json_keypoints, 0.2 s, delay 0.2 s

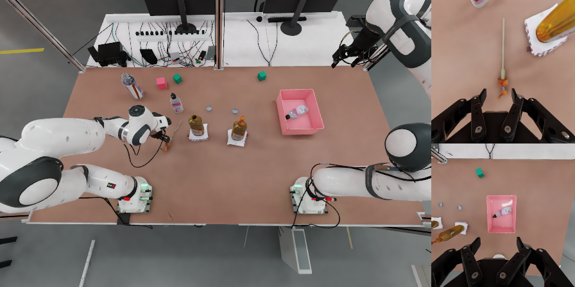R 506 -560 471, -2 1 -100, 4 -100 -1, 89. L 295 369 100, 3 -1 -100, -42 -91 -1, 65. Camera -96 14 1051, 36 1 -93, 0 -100 -1
{"right": {"points": [508.6, -561.5, 591.0, 503.9, -505.5, 471.8, 508.5, -614.2, 470.3]}, "left": {"points": [291.4, 369.2, 220.0, 276.9, 330.0, 99.8, 312.3, 407.1, 100.3]}}

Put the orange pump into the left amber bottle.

{"left": {"points": [282.8, 363.2, 206.8, 267.8, 322.7, 87.0, 304.2, 399.8, 86.7]}}
